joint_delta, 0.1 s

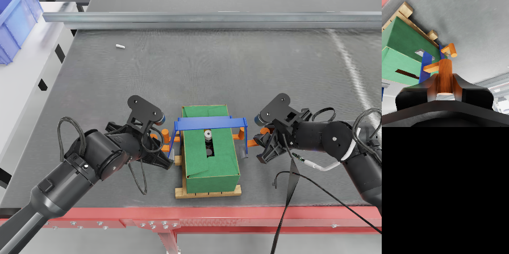R joints 5 68 -68 15 57 -38, 312 -223 235, 57 28 -77, -59 79 -15, 22. L joints -42 86 -84 14 57 -7, 320 57 235, 56 -27 -78, 60 78 16, 22. Camera 0 -9 746, 57 -5 -82, -10 -99 -1

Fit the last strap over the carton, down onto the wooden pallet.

R506495596469385485478 L497505587545424474478
